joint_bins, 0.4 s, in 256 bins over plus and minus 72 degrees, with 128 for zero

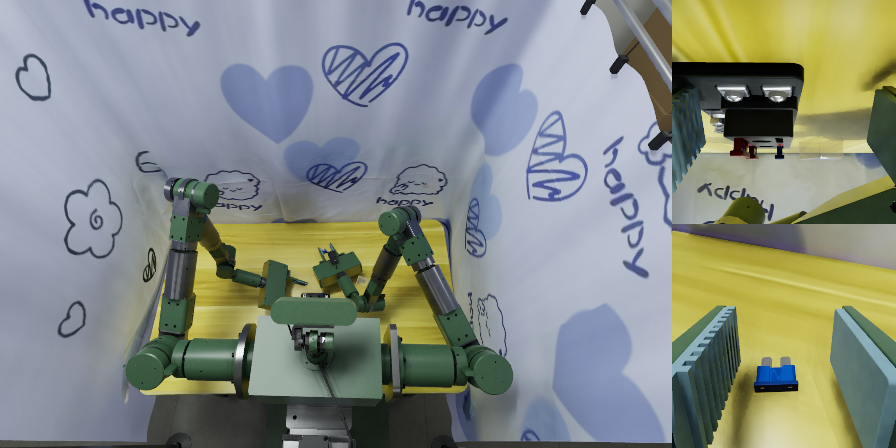R joints -159 -117 135 -122 -155 -88 -27, 447 12 30, 84 39 -38, 42 -91 0, 38. L joints -34 98 -107 131 -114 45 11, 280 86 22, 0 -80 -60, 100 0 0, 66. Camera -158 -47 1252, 50 2 -86, 3 -100 -1

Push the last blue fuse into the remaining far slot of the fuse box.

128 127 128 128 128 128 129 112 128 128 128 128 128 128 128 197
